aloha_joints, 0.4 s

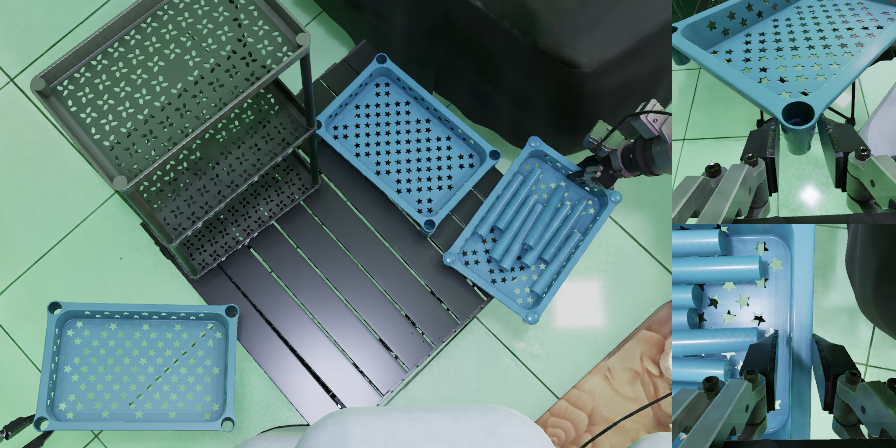R joints -12 37 -48 54 34 -18 -51, 509 -368 32, 13 34 -93, 80 -60 -11, 23. L joints 142 -51 -77 -91 -36 -28 66, 94 458 190, 53 -55 -64, -71 -70 1, 24. Camera 103 47 1340, 24 0 -97, -1 -100 0
[2.477, -0.898, -1.341, -1.596, -0.630, -0.486, 1.149, 0.24, -0.213, 0.653, -0.832, 0.937, 0.596, -0.322, -0.890, 0.23]

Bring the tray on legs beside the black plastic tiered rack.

[2.477, -0.898, -1.341, -1.596, -0.630, -0.486, 1.149, 0.00, -0.117, 0.562, -0.861, 1.264, 0.472, -0.432, -0.883, 0.38]
